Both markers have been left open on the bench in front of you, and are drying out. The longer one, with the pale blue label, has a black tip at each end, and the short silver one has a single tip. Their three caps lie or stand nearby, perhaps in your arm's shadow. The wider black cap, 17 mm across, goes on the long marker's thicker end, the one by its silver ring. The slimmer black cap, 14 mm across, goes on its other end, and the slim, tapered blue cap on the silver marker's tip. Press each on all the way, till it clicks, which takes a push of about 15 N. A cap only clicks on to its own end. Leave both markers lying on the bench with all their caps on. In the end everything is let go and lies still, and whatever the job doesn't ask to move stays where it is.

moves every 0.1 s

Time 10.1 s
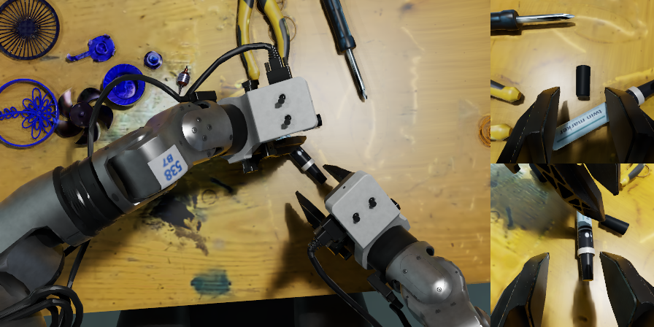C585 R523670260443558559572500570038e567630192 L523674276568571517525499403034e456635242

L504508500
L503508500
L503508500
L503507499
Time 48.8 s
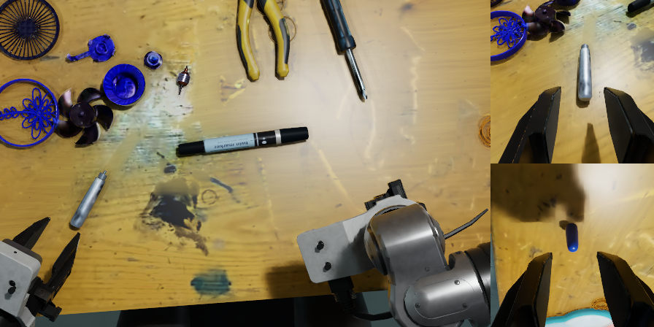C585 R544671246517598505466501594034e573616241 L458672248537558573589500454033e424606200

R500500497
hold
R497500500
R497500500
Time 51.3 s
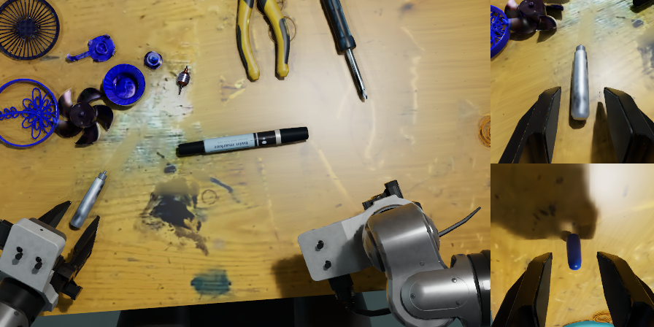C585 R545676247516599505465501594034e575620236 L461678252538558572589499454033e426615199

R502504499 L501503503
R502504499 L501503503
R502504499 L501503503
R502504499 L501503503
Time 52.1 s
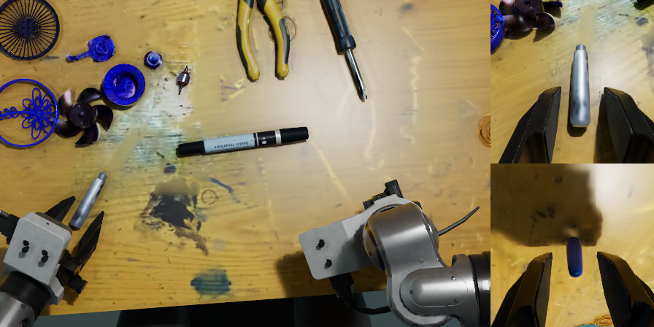C585 R545678247516598505465501594034e575620235 L462680253538559572589499454033e426617199

R501503499 L501502503
R501503499499500500466 L500501502500501500467
R502502498499500500466 L500500502500501500467
R502502498499500500481 L499500502500500500482
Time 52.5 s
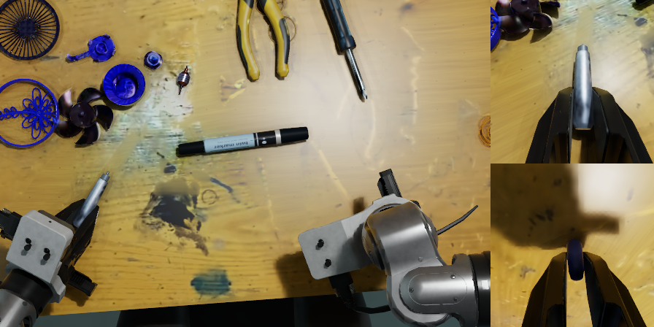C585 R545679247516599505464501593012e575620235 L463680254539558571588499453013e427618199

R502501498499501500489 L499500502500500501487
R502501498499501500489 L499500501500500501487
R502501499500501499489 L499500501500500500487
R502501499
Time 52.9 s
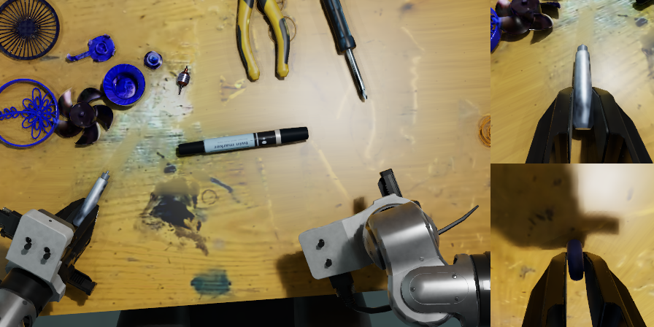C585 R545679247515599505464501593012e575620235 L463680254539558571588499453013e427618199

R502501498
R502501498
R502501498
R502501499
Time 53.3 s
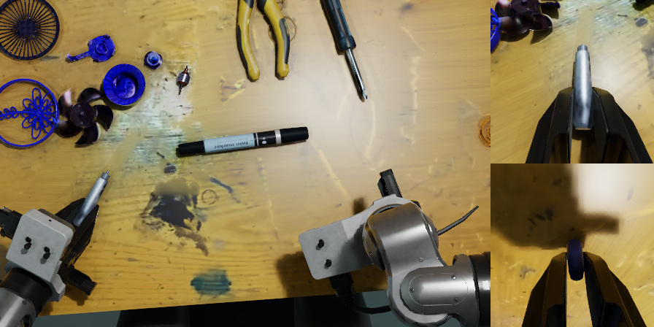C585 R545679247516599506464500593012e575620235 L463680254539558571588499453013e427618199

R501501499
R501501498
R502501499
R499493501499501504490 L502491501500502500490
R497484502498502508490 L504483502500504499490
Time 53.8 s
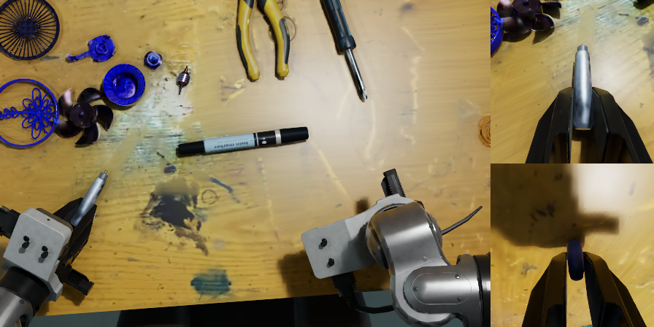C585 R546677247515599504466501594012e576619233 L462679254539559570588499452013e426616200

R491482504498502516490 L510478503499508497490
R487484507499502521490 L514479505499512494490
R485487509499502523490 L516483504498513494490
R483487513501502522490 L516485506499513494490
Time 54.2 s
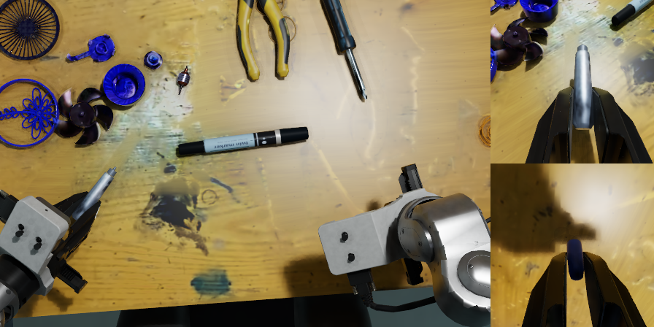C585 R544673248494600501470497595012e582612226 L466673255551559563580495440013e424611203

R486489512502502518490 L514489504499510495490
R488490511502502517490 L514490504498510496490
R488490511501501518490 L515490504498511496490
R490491510501501516490 L514490504498510496490
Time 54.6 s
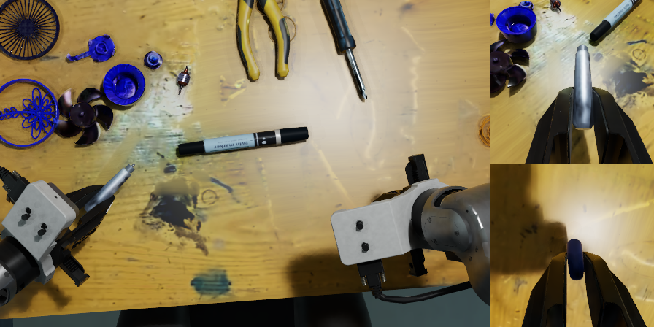C585 R540670250474596502474491596012e584608221 L471670257561558554572490431013e424609206

R489491510502501516490 L514492504498510496490
R489491510502501517490 L515491505498511497490
R490492509501501515490 L514492505498510497490
R490491510502501516490 L515493504498510496490
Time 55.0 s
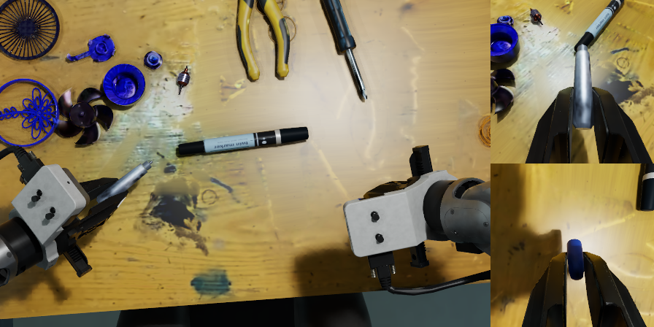C585 R537668252457590504477485596012e584606219 L475668258568558544562486423013e424610208

R490492510502501517490 L516493504497511496490
R491493509501501516490e500509492 L513493505498510497490
R491492510502501516490e499512493 L513495504497510497490
R491491509502501517490 L515495504497511497490
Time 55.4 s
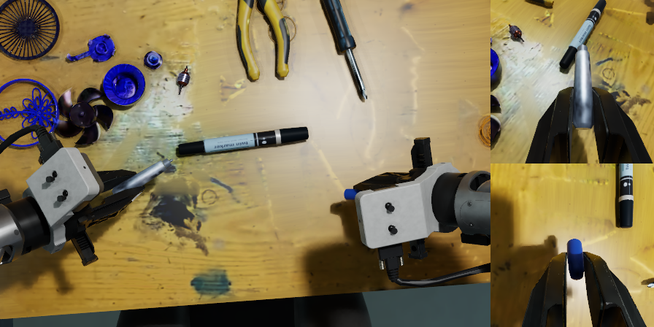C585 R534666255440580506482479596012e584609217 L480666259576557533551482416013e424613211

R493492508502501515490 L513495504497510497490
R492492508502500515490 L513496503497510498490
R491492508502500516490 L514496503497511498490
R492493508502500515490 L513496504498510498490
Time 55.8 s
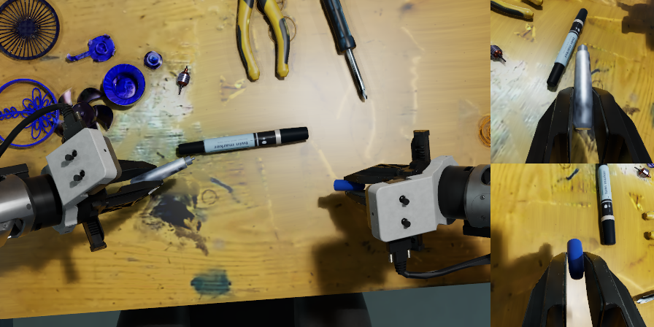C585 R531664257427568508486474596012e583614216 L485664260581555521539477411013e426617216

R492493507502499516490 L512497503497510499490
R491493507502499517490 L514496504497511498490
R492493507502499515490 L513496504497510498490
R493494506502499514490 L512497504497510499490
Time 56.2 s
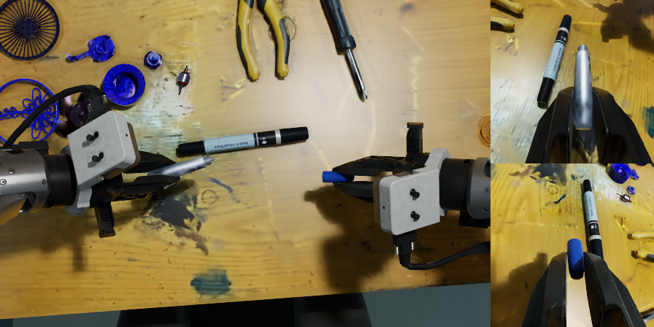C585 R528663259416553508490469595012e580620216 L490663261584554508527472408013e428620221

R493494505502499514490 L511497504498509499490
R493494505503500514490 L512496505498509499490
R496495505502500510490 L509497503499507499490
R496495505502500509490 L508497504500507499490
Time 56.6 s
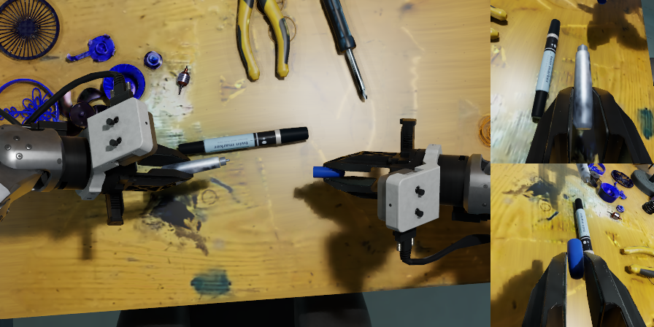C585 R525662260409541508493466594012e577625218 L493663261584554498518468407013e430622226

R495495505502499510490 L508497504500507499490
R495495504502499510490 L510495505500507499490
R496495504502500509490 L509496504500506499490
R497495504502500508490 L508496504500505499490
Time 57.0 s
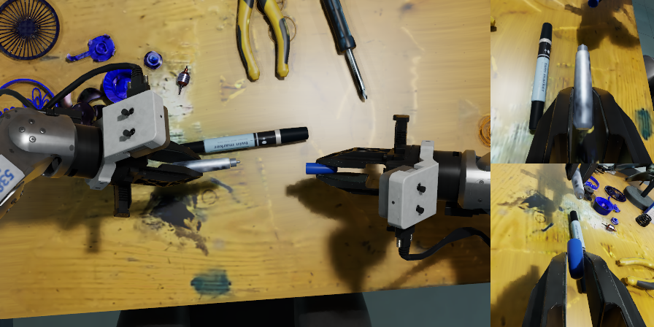C585 R523661261405531507495463593012e575629219 L496663262584554490511466407013e432624230

R498495504502500507490 L506496504500504499490
R498496503502500506490 L506495504501503499490
R497496503501500505490 L507495504501503499490
R496496503501500504490 L508495504502503499490
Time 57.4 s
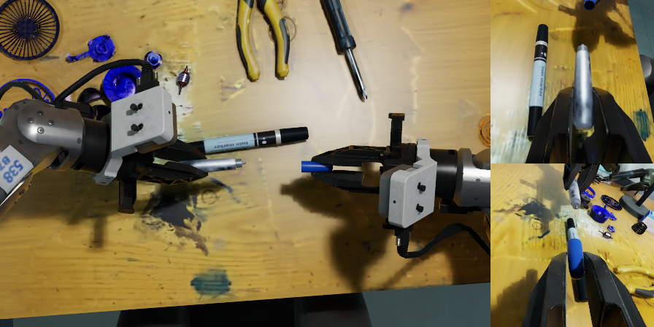C585 R522661261404526507496461592012e573631220 L497663262583553487508464407013e434624232

R497496503501500504490 L507495504502503499490
R497496503502501504490 L507495504502503499490
R497496503502501504490 L507494504502503499490e506505505
R497496503501500504490 L507495504502503499490
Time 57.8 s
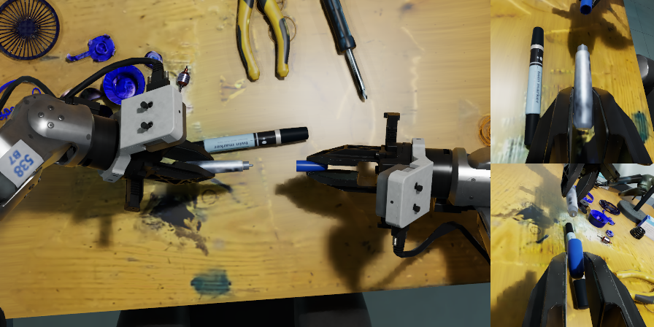C585 R521660262403523507497460592012e571632221 L499663261583553483505463407013e435625233

R497496503501500504490 L506494506502502499490
R497496503501500504490 L506494506
R497497503501500504490 L506493506502502498490
R497497503501500504490 L507494505502502498490
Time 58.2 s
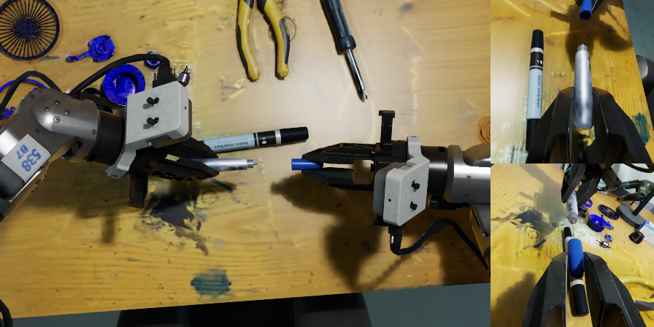C585 R520660262402520506497460591012e570633222 L500663262583553482504463407013e436626234

R497496503501501504490 L507494504502503499490
R497496502501501504490 L507494504502503499490
R498496502501501503490 L505494504502502499490
R499497503 L504495504502501499490
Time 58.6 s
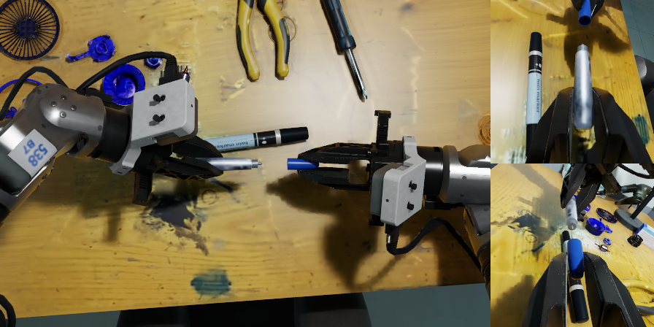C585 R519660262402517506499459591012e569634222 L501663262582553480502462408013e437626235

R500497503 L504494504503501498490
R500497502 L504494504503501498490
R500497502 L504494504503501498490
R500497502 L502495503
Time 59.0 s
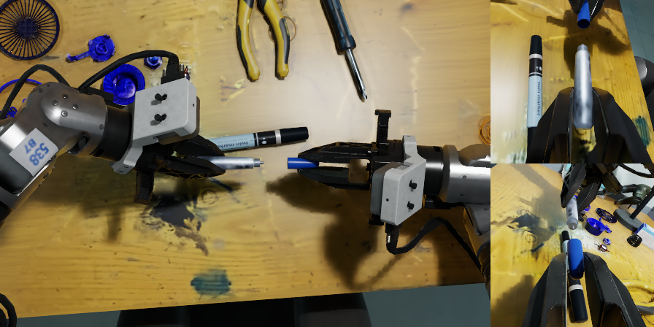C585 R519660262402517507499459591012e569634222 L502663262583553480502463407013e437626235

R500497502 L502496503
R500498501 L501498502
L501499501
hold
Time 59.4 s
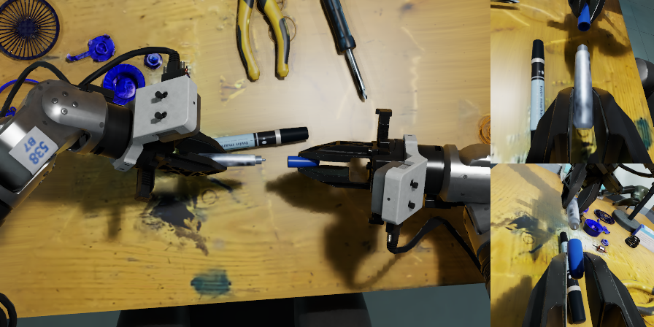C585 R519659262402516507500459591012e569634222 L502662263583552481501464407013e438626236

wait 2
R500500501500499500490 L500500500
R499500501500498500490 L501501500
R496501501 L504501500
R493502499 L506501500
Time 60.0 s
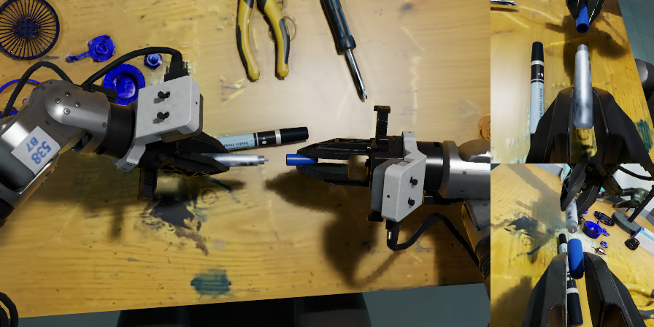C585 R518659263401516506499458591012e569634223 L503662263583552481501464407013e438627236

R492502499 L507501500
R491501499 L507501499
R491501498 L508501499
R491501498 L508501499
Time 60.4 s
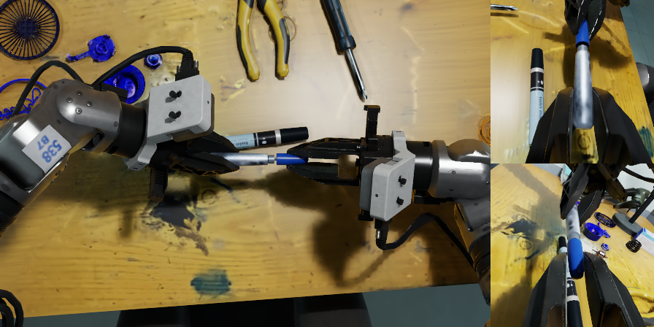C585 R516659263401516506499458591012e568635223 L506662263583552481500465407013e439627237

R491501498 L508501499
R491501498 L507500499
R490499498 L509499499
R489497497 L511498499
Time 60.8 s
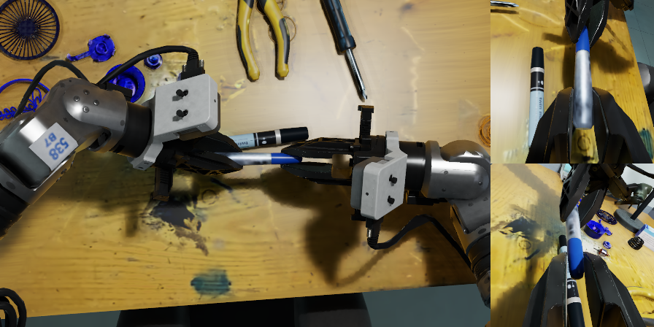C585 R515660263402518507499460592011e568635223 L506662263582554481502463407013e440628238

R487496497501497502490 L513496499500500497490
R485495496502497503490 L514495499501500496490
R483494496502496504490 L516494500501501496490
R481492496503496505490 L519492500502501495490
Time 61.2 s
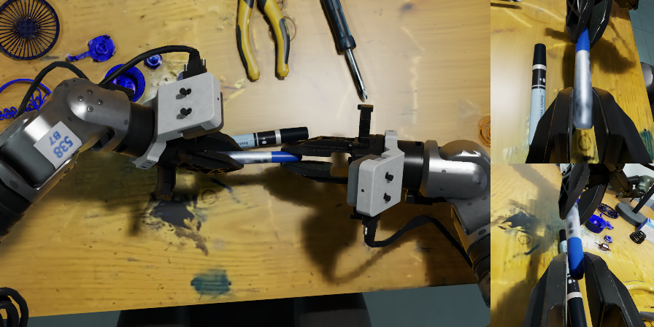C585 R515662264403521508500462592011e568635222 L506663264581556482505462408013e441628238

R500500500500500500490 L500500500500500500490
R500500500 L500500500500500500490
R499499499 L501499499
R498499499
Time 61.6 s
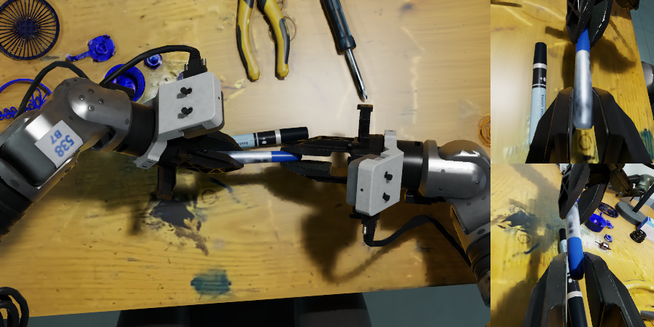C585 R515662264403521508500461592011e568635223 L506664264581556482505462408013e441628238

R499499499 L501498500
R501499499 L499498500
R502499499 L498499500
R503499500 L497499500
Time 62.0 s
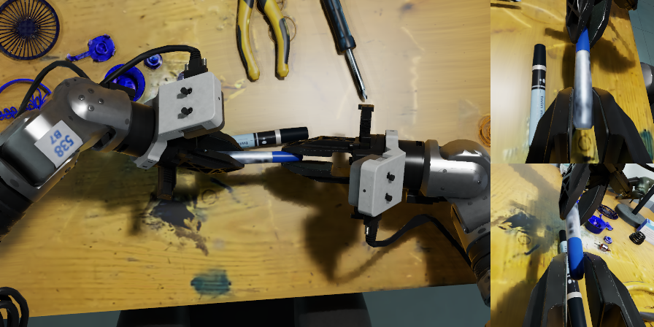C585 R515661264402520508499461592011e568635223 L506663264581555481504462407013e441628238

R502500500 L496500500
R502501500 L496501500
R502502500 L496501500
R502502500 L496501500
